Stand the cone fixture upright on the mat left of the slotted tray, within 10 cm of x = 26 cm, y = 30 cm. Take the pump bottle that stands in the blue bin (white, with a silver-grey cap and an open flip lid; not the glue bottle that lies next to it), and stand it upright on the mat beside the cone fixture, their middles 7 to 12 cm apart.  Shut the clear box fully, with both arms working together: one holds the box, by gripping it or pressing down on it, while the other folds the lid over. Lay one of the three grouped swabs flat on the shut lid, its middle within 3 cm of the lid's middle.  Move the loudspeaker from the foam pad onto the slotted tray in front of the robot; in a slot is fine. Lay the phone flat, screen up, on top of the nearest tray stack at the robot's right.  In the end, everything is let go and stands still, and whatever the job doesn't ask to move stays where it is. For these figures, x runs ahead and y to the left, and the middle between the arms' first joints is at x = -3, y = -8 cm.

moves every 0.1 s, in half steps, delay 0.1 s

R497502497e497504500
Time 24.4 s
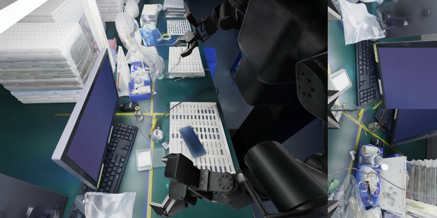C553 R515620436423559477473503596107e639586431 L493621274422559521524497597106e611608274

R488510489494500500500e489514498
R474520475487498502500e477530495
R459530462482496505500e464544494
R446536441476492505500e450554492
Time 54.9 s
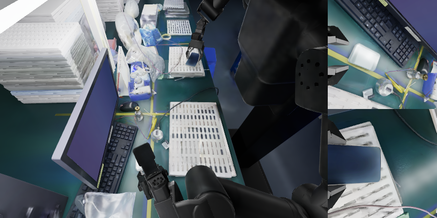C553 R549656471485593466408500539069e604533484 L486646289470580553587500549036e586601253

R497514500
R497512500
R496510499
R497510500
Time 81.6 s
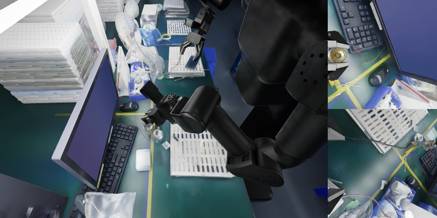C553 R532625431464585461427500569081e617529478 L481638342439572533547500588025e578617290

L503480491
L497492503
L497492503
L496490504
L496490504
L497492503
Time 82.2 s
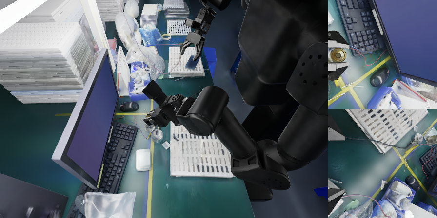C553 R532625431464585461427500569081e617529478 L483636339438571533547500588025e580617288

L497494503
L497496503
hold
hold
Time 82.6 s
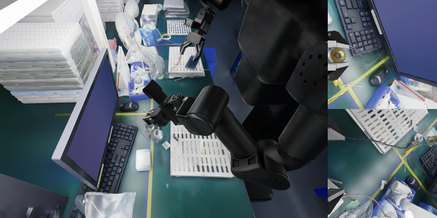C553 R532625431464585461427500569081e617529478 L483635339438571533547500588025e580617287

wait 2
L510504474
L522508447
L528514425
L528516425
L530516427
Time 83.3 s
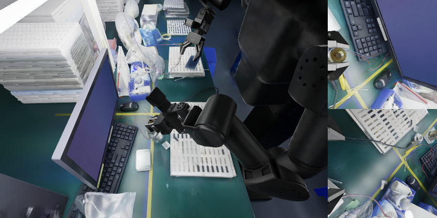C553 R532625431464585461427500569081e617529478 L487636330437570534548500588025e586615280

L520512453e532482454
L520512453e531478452
L522512438
L530518421
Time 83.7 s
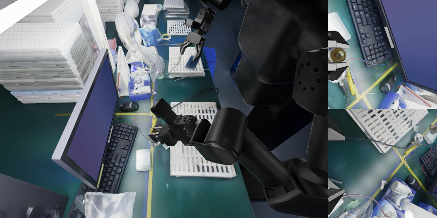C553 R532625431464585461427500569081e617529478 L491637320437570535548499588025e594611270

L521512454
L520512453499496499490
L522512441500492500490
L528518423497488497490
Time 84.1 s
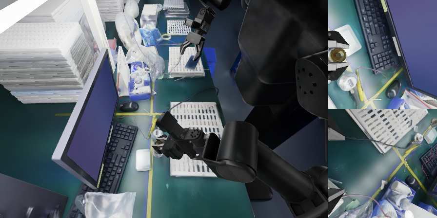C553 R532625431464585461427500569081e617529478 L495639309436570534546499589025e603606264

L520514453497492497490
L517512453497492500490
L520514440499490501490
L528522420497486497490
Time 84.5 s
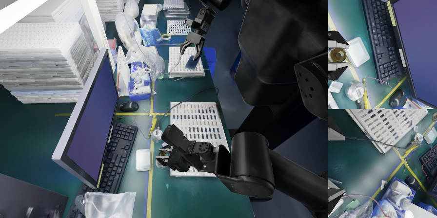C553 R532625431464585461427500569081e617529478 L498641299434569529541500591025e611602263

L519516450498492496490
L518514451499492499490
L520514440500490500490
L528524423498486496490
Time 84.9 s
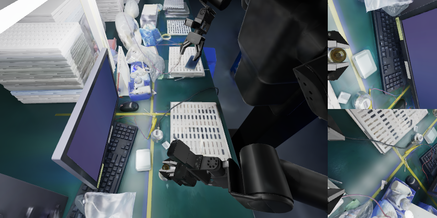C553 R532625431464585461427500569081e617529478 L501642290433569526536500593025e618598262

L518516451497490497490
L517518453499490499490
L519520447500490500490
L522524438497488497490
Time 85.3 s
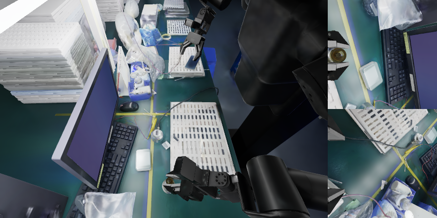C553 R532625431464585461427500569081e617529478 L505646278431570520528500596025e624595264

L514514467497492497490
L509516476
L509522476
L512526473
